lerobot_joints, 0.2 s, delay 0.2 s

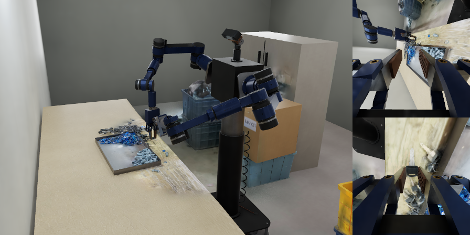R joints 0 73 -64 98 75 -45, 439 -115 42, 0 -1 -100, 97 25 0, 23. L joints 17 30 -62 6 -78 4, 509 247 250, -12 -89 -44, -17 45 -88, 33. Camera 945 1672 843, -33 -88 -34, -94 35 0
{"right_j1.pos": -0.5, "right_j2.pos": 73.1, "right_j3.pos": -63.5, "right_j4.pos": 98.1, "right_j5.pos": 74.6, "right_j6.pos": -45.2, "right_grip.pos": 30, "left_j1.pos": 16.6, "left_j2.pos": 30.0, "left_j3.pos": -62.0, "left_j4.pos": 6.1, "left_j5.pos": -78.4, "left_j6.pos": 4.4, "left_grip.pos": 43}

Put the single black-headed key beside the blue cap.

{"right_j1.pos": -0.1, "right_j2.pos": 80.8, "right_j3.pos": -59.2, "right_j4.pos": 100.3, "right_j5.pos": 72.0, "right_j6.pos": -42.3, "right_grip.pos": 23, "left_j1.pos": 16.6, "left_j2.pos": 30.5, "left_j3.pos": -61.0, "left_j4.pos": 6.2, "left_j5.pos": -79.0, "left_j6.pos": 4.8, "left_grip.pos": 45}
